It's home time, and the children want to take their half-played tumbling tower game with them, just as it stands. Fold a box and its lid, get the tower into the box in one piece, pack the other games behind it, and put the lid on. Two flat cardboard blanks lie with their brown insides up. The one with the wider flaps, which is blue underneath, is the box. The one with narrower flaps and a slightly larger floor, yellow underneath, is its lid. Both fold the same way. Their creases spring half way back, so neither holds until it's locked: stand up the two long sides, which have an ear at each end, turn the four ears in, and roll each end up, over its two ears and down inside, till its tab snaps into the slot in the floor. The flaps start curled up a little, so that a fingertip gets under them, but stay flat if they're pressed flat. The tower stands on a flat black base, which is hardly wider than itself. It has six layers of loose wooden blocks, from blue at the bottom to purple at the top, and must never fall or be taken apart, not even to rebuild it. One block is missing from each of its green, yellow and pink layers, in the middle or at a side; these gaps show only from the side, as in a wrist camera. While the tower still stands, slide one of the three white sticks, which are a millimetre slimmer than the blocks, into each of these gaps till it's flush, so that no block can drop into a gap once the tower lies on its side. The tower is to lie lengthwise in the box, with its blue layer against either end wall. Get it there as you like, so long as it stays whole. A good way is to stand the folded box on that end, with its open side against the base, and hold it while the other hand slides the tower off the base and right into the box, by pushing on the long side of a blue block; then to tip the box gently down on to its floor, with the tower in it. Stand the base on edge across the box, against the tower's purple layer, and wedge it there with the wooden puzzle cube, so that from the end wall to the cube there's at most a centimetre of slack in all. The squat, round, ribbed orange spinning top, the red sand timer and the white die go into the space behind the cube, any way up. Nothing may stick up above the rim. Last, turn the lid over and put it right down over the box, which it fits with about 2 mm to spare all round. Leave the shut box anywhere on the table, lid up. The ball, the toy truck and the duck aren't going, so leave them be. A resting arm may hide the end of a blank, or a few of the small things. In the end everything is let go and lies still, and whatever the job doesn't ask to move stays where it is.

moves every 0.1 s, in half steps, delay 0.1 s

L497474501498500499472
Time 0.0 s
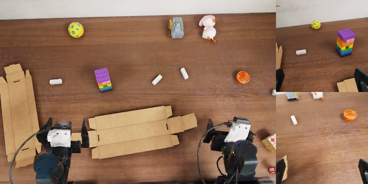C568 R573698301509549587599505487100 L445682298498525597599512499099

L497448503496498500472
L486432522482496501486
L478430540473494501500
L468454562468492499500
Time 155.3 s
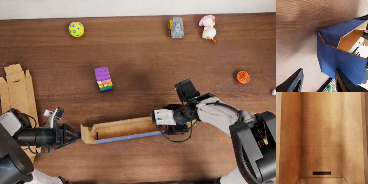C568 R522725303452588493486500599061 L448710289578561511560421510045

R507504499 L556482521516498483500
R507504499 L553486524523496488500
R507504499 L551482523527496492500
R509504500 L550476525529496493500
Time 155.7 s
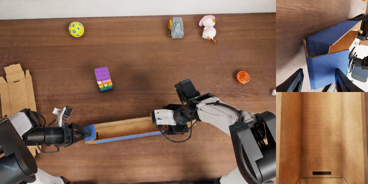C568 R522725303452588493486500599061 L456711291581556515557418502045

R507504499 L539478520524494506500
R507504499 L533476515518492514500
R507504499 L526476511512488523500
R507504499 L520482509509488528500
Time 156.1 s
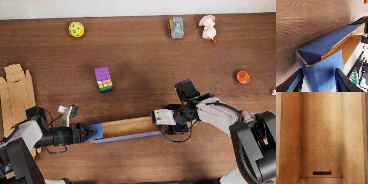C568 R522725303452588493487500599061 L460711294575561525565424490045

R507504499 L517490505507486529500
R507504499 L514494502504486530500
R507504499 L511498500503482532500
R507504499 L508500501506480536500
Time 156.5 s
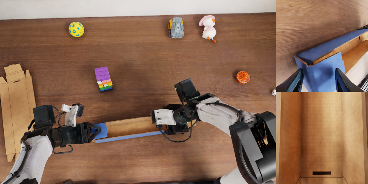C568 R522725303452588493487500599061 L462710296561572533578439488045

R507504499 L505502502507478538500
R507504499 L503504503507476538500
R507504499 L498506504507474538500
R507504499 L498504504509474539500
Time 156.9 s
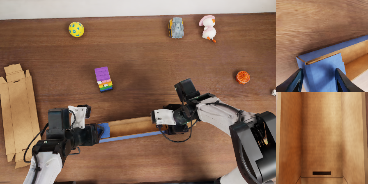C568 R522725303453588494487500599061 L464710296542581542590458491045

R507504499 L497506503511474535500
R507504499 L494508504513474530500
R507504499 L495510502514474528500
R507504499 L495510502516474529500
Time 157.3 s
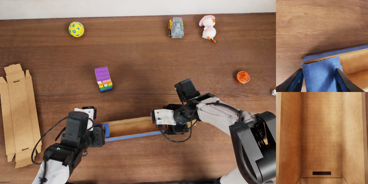C568 R522725303453588494487500599061 L465712296521584550597477498045

R507504499 L495510502516474527500
R507504499 L493510501516476527500
R507504499 L494506499510482517500
R507504499 L494502499508486508500
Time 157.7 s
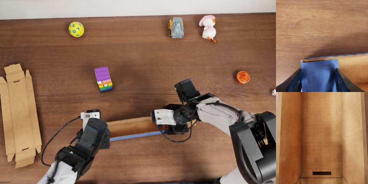C568 R522725303453588494487500599061 L465714296503582557599492506045

R507504499 L496498500505492502500
R507504499 L497498501504494502500
R507504499
R507504499
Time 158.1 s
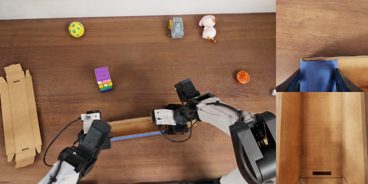C568 R522725303453588494487500599061 L465714296500581558599493510045

R507504499
R507504499
R507504499 L496500498501498507492
R507504499 L491502496500494511492
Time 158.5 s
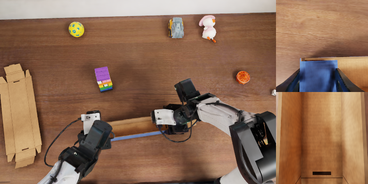C568 R522725303453588494487500599061 L465714296498581559599494511042

R507504499 L486500496498492510484
R507504499 L484500497496492509484
R507504499 L488498497497494507484
R507504499 L490498498498496505485
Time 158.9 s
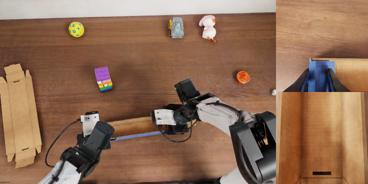C568 R522725303453588494487500599061 L462715296491580560599499516022

R507504499 L490498498496498505487
R507504499 L495498498495500502490
R507504499 L499498497496502500493
R507504499 L501498498496500498493
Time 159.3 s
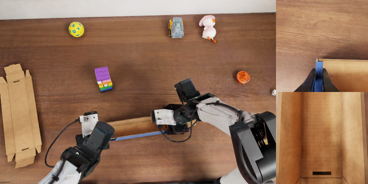C568 R522725303453588494486500599061 L461714296488580559599503517009

R507504499 L503498497496500498495
R507504499 L501498498496500498495
R507504499 L501498498
R507504499 L503498499
R507504499 L504498500
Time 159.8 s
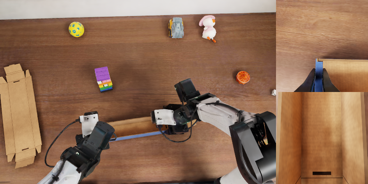C568 R522725303453588494486500599061 L461714296488580559599503516008

R507504499 L504498502
R507504499 L504498502
R507504499 L504498502
R507504499 L504498502
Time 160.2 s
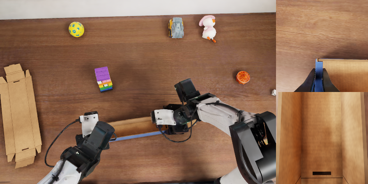C568 R522725303452588494486500599061 L461714296488580559599503516008

R507504499 L503498503
R507504499
R507504499
R507504499
R503494499
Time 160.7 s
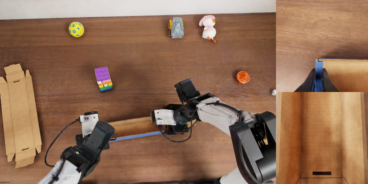C568 R522725303452588494486500599061 L461714296488580558599503516008

R500484500500500500500
R499484502
R498484504
R498484505
R498484505
R496484505
R496484505
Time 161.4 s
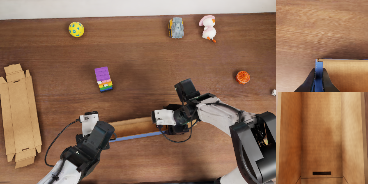C568 R522725302453588493486500599061 L461714295488581558599503516008

R495484506
R493486506
R492488508 L496500500
R492490508 L496500500
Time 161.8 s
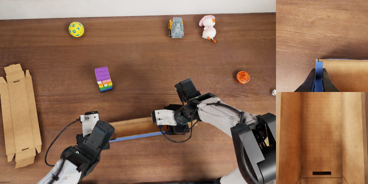C568 R523725302455589493487501599061 L461714295489581557599502516008

R492490508 L496500500
R492490508 L496500500
R493490506 L496500500
R494492504 L496500500
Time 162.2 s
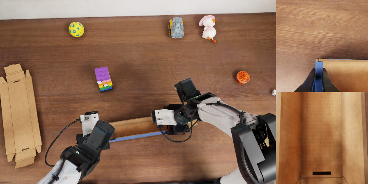C568 R523724302455589493486501599061 L461714295489581557599502516008

R494494504 L496500500
R495496502 L496500500
R496496500 L496500498
R496496500 L496500498
R496498500 L496500498
R496498500
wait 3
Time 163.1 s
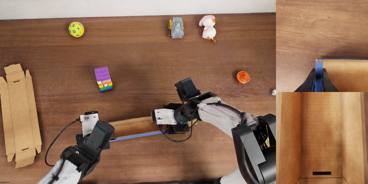C568 R522724303454589494486499599061 L461714296489581558599502516008

R499498497499500502526
R499498497497500501526
R515488500498500499513
R530482500 L505502498498506499493
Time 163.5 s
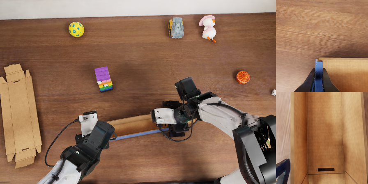C568 R521722303452588494486498599086 L460714296486580558598503519008

R543468502 L507502499496506498493
R549458509 L507502499496506498493
R548454510 L505502498498506499493
R546454510 L505502498
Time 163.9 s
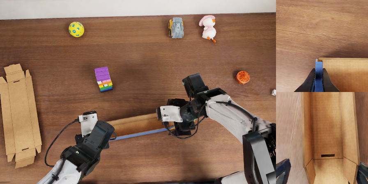C568 R527716303452588493487500599086 L460714296487580558598503519008

R539464506 L505502498
R532470506 L505502498
R523486503 L503502499
R516498503
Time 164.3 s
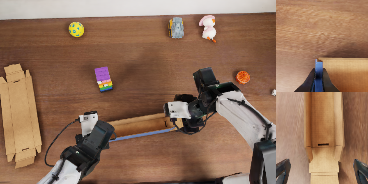C568 R531708304452587494486499599086 L461714296488581558598503517008

R513506499
R512506497
R512508497
R512506497
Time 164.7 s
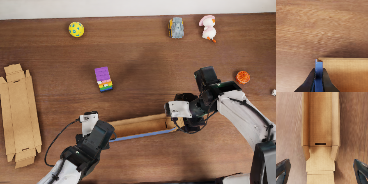C568 R531708305452587495485498599086 L461714295488581558599503516008

R512506499
R508506497
R505506498
R504506500
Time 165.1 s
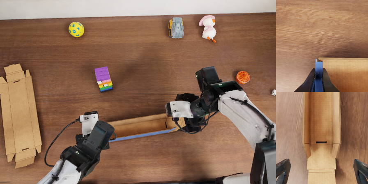C568 R532708305452587494485498599086 L461714295488581558599503516008

R504506500
R504506500
R503506499
R503504499
R501504498
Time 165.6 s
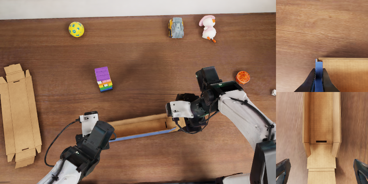C568 R533708305453588495485498599086 L461714295488581558599503516008

R501504498
hold
hold
hold
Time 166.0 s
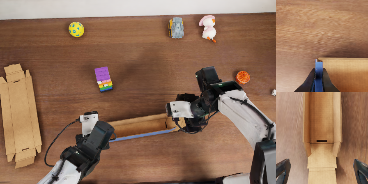C568 R533708305453588494485499599086 L461714295488581558599503516008

hold
R492516499
R484528497
R485528494
R488534482493500501500
R488536482493500501500
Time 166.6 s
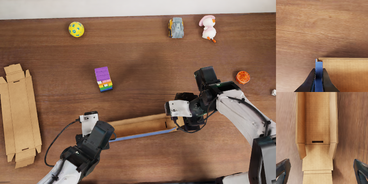C568 R532711307453588496486497599086 L461714295488581558599503516008

R487538479494498499500
R488532477494498499500
R487528479494498499500
R491526481494500499500
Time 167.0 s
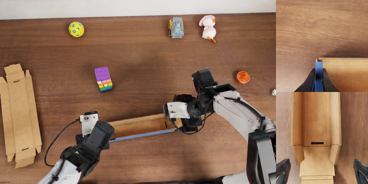C568 R531715307453588496486497599086 L461714295488581558599503516008

R491528481494500499500
R492528479494500499500
R492524479494498499500
R492518479494498499500
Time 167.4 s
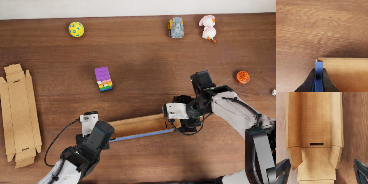C568 R531718307453588496486497599086 L461714295488581558599503516008

R493512482
R493510482
R493510482
R493510482
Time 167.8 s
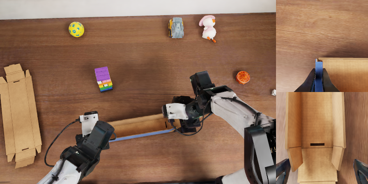C568 R531718306453588495486498599086 L461714295488581558599503516008

R495508487
R497504492
R498502495
hold
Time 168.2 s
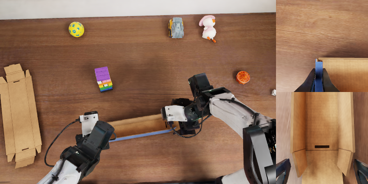C568 R530720304453588493486500599086 L461714295488581558599503516008

hold
hold
hold
R499498502502500501460
R499498502502500501460
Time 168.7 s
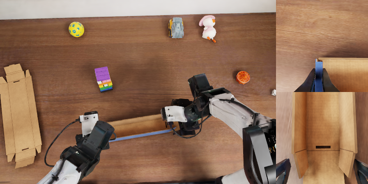C568 R530720304453588493486500599076 L461714295488581558599503516008

R498498499500500500460
R498498499499500502473
R494498499499500502485
R490498498
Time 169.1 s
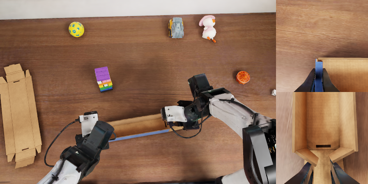C568 R530720304453588494486499599022 L460714296488581558599503517008

R486498498
R484498497
R487498499
R494498499 L504500500
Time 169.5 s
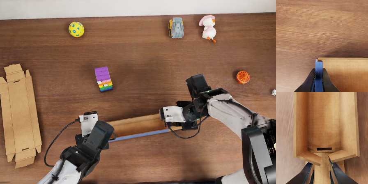C568 R529720304453588493486500599021 L460714296487581558599503517008

R496498500 L504500500
R496498500 L504500500
R496496500
R496498500
R496498500
R497498501
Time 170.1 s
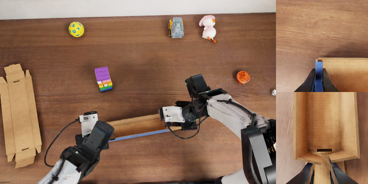C568 R528720304453588493486500599021 L460714296487581558599503517008

hold
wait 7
R518480504500500500525
R539464506500500500525
R564438519496514498512
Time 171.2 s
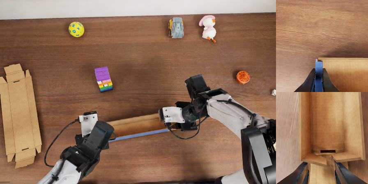C568 R529719302453587490486504599039 L460714296487581558598503518008

R582416543500530496500
R588432548491548491500
R590458544481562489500
R584482533471572487500
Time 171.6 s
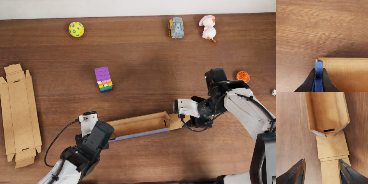C568 R540709304451587490503513599045 L460714296487581558598503518008

R576492527463578486500
R565500522459580484500
R561506520455582482500
R558510517453584482500
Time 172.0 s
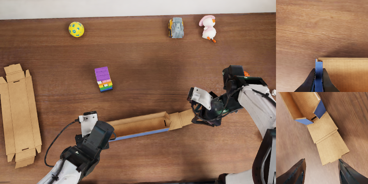C568 R549708306450586493539530587045 L460714296487581558598503518008

R556512516452586481500
R554516515450586480500
R553522515450586480500
R552534512454580480500
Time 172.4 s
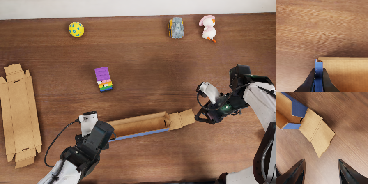C568 R554709307450586492569545556045 L460714296487581558598503518008

R550546511459572480500
R542554508469554482500
R536562498476538485500
R531548490482524487500
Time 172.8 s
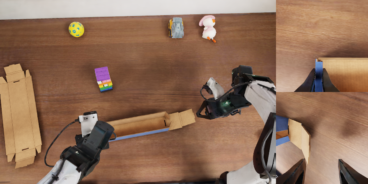C568 R557716310451587493584550522045 L460714296487581558598503518008

R528532486485514489500
R528518491490508487500
R527516492492506488500
R527516492492504488500
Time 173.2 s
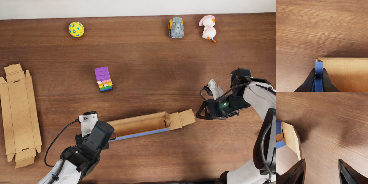C568 R558718309450586492585550516045 L460714296487581558598503518008

R527516492494504489500
R522514495496502489500
R515508496497502492500
R508506497
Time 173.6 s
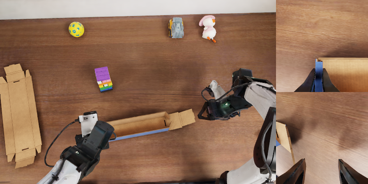C568 R560719309454588491587547514045 L460714296487581558598503518008

R503504497
hold
hold
hold
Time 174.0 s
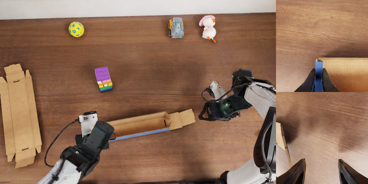C568 R561720308455589491588546513045 L460714296487581558598503518008

hold
R486500498500498504500
R473502497499498506500
R463502495499498508500
R454500495498498510500
R446486494497498521500
